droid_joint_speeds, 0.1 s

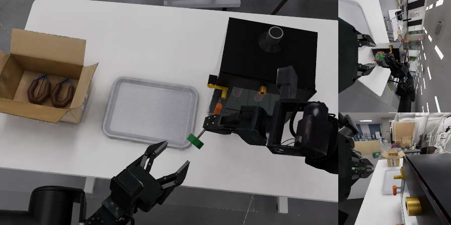R joints -22 -28 22 -88 -131 63 -44, 406 -31 224, 10 82 -56, -6 -55 -83, 5. L joints 152 122 90 -126 36 -10 45, 320 39 225, 81 -53 -25, -55 -84 1, 55. Camera 153 21 894, 37 6 -93, 17 -99 0

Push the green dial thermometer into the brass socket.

[-0.10, -0.01, 0.07, 0.15, -0.23, 0.06, -0.07, 1.00, -0.04, 0.09, 0.00, -0.10, 0.06, 0.28, 0.13, 0.48]
